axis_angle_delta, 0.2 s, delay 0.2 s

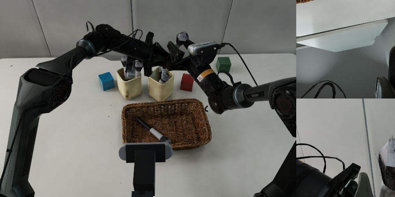R 426 -110 321, 88 46 14, 48 -86 -17, 50. L 437 -83 249, 2 -90 -44, 98 -6 18, 17. Camera -240 -1 834, 66 -2 -75, -3 -100 0

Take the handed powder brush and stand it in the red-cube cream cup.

right position: -0.1 0.3 0.0; rotation: 0.01 -0.02 1.00 0.6; gripper: 0.0
left position: 0.0 0.0 0.0; gripper: 0.0
